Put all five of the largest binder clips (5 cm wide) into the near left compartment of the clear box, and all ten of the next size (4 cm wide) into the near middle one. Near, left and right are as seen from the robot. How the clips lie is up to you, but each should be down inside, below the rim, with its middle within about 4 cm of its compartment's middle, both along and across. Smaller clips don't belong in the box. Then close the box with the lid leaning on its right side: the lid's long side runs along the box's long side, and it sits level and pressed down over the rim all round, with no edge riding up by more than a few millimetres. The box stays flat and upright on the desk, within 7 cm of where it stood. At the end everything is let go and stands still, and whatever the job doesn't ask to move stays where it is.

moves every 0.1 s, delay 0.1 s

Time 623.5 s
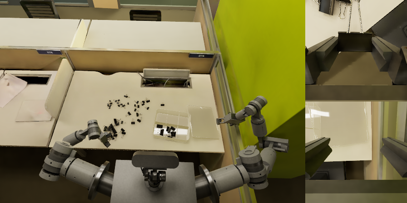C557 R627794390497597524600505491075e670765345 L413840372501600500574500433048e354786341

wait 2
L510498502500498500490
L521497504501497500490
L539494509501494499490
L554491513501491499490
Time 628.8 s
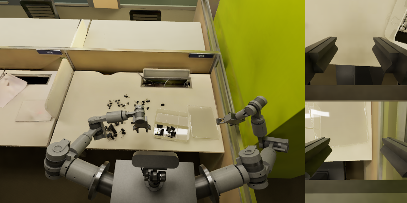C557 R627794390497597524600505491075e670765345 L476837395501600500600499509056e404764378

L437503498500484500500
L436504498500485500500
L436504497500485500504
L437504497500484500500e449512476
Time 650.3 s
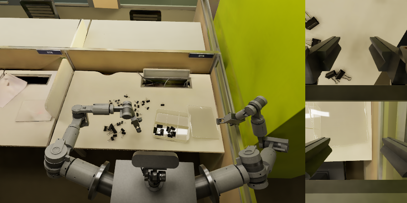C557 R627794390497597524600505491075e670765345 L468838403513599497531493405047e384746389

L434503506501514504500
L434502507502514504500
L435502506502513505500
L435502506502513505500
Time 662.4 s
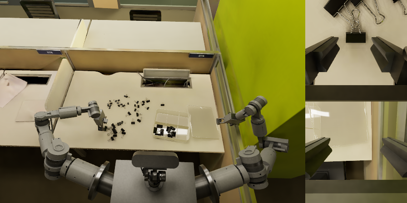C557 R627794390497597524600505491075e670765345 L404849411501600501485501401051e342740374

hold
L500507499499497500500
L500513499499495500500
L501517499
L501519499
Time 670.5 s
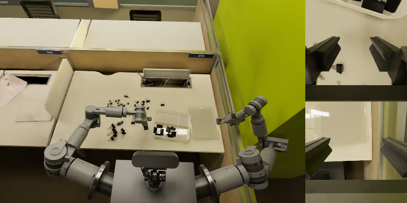C557 R627794390497597524600505491075e670765345 L483837412508599514517512402048e403747388

L433503506495483501500e447513493
L434504505495483501500
L433503505495484501500
L433503505495484501504
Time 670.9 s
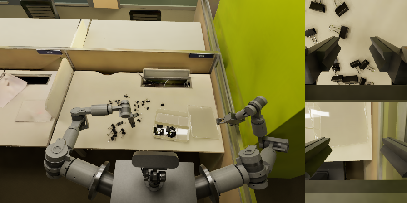C557 R627794390497597524600505491075e670765345 L455838416504600508541506409048e381750387

L432503505495483501500
L438503505496484501500
L445503504496486501500e467503485
L461513503497491501500e479508486
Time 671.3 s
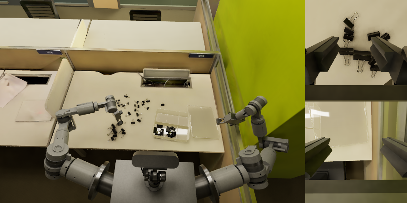C557 R627794390497597524600505491075e670765345 L429839419501600502561500421050e364750382

L477523500498495501500
L489522500
L498520500
L499511500
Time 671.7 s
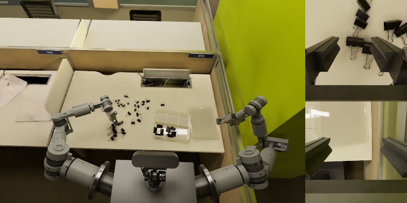C557 R627794390497597524600505491075e670765345 L423848419501600500565499424050e360753379

L500502499
hold
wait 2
L498502500500494500500
L496503499501488500500
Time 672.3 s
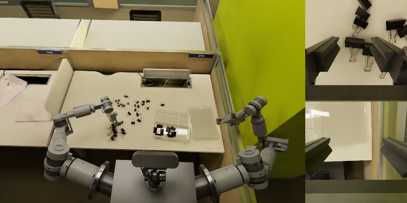C557 R627794390497597524600505491075e670765345 L423849419500600499568499427050e360754378

L496504497501484500506
L496506497500482500506
L497512498500489500505
L498517498500497500500
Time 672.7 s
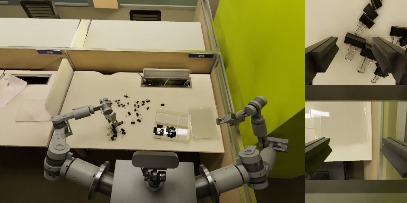C557 R627794390497597524600505491075e670765345 L421852418501600500582500443054e359756377

L499517499
L500516500
L500509499500500500474
L500502499500500500474
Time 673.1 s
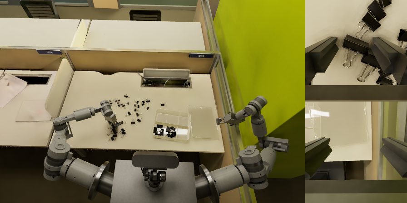C557 R627794390497597524600505491075e670765345 L421858418501600500583500444047e359759375

L500500500500500500482
L500500500500500500493
L500500500500500500493
L500500500500500500493
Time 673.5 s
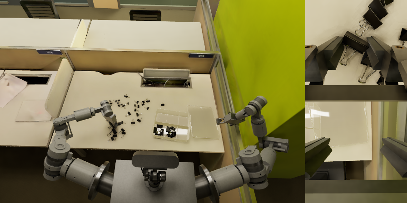C557 R627794390497597524600505491075e670765345 L421858418501600500583500444036e359758376

L500490500
L500480500
L500469500
L500461501
L499468501
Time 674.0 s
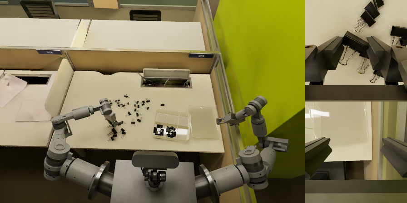C557 R627794390497597524600505491075e670765345 L421846417500600500583500444036e358755377

L500477500
L500488500
L499498500
hold
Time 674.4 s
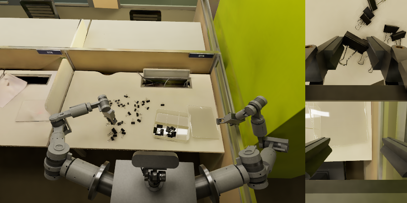C557 R627794390497597524600505491075e670765345 L420840417500600500583500444036e357752378

hold
L511498499501503500490
L522497499501507499490
L541495497502514498490
L555492495503518498490
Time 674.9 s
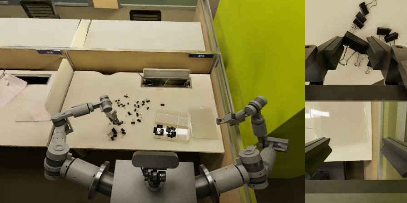C557 R627794390497597524600505491075e670765345 L430839417502600502576500435036e363752381

L563491495503520497490
L566491495503522497490
L567492495504522497490
L567493494504521497490e549505507
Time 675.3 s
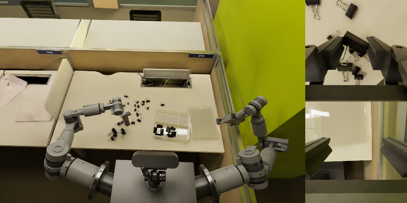C557 R627794390497597524600505491075e670765345 L457835413508600505551501414036e380753385

L567495494505521497490e548507504
L567498493507520497490
L567498495509520496490
L567500494509520497490
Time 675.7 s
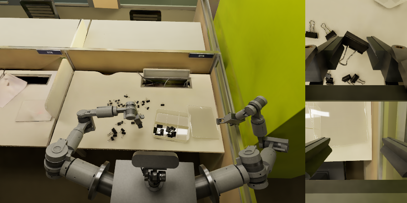C557 R627794390497597524600505491075e670765345 L486834409515598512522508403036e399754386

L568500494508520497490
L567500494508520496490
L559500495507517496490e538503491
L553500495506515497490e534502490
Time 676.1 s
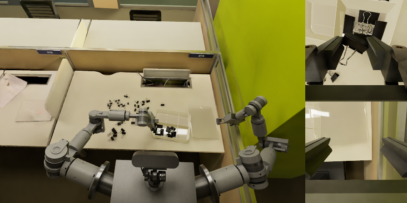C557 R627794390497597524600505491075e670765345 L513834406525595518493520402036e416753383

L538501495505511498490
L524499497503507499490
L511499499501503500490
L502500500
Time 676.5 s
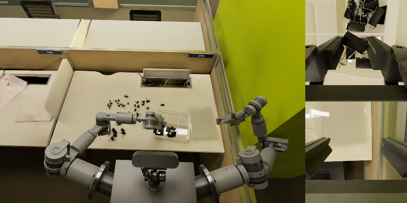C557 R627794390497597524600505491075e670765345 L525834405529594519483525405036e424753381

hold
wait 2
L510500496499501499507
L521499491498502499500
L534499485496503500500
